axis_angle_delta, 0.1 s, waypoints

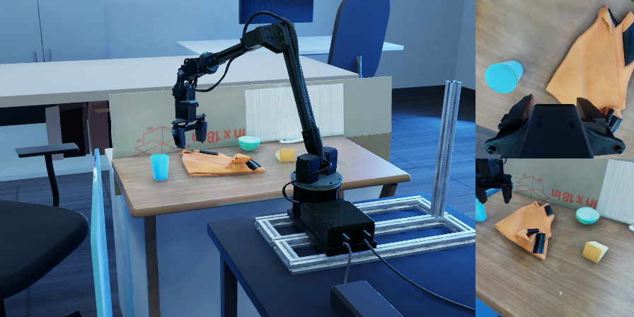R 316 176 83, 0 -1 -100, 48 -88 1, 56. Camera -905 444 458, 90 -29 -32, -30 -95 0

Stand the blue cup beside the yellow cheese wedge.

position: -0.7 4.6 -0.1; rotation: 0.01 -0.02 1.00 6.5; gripper: 5.6
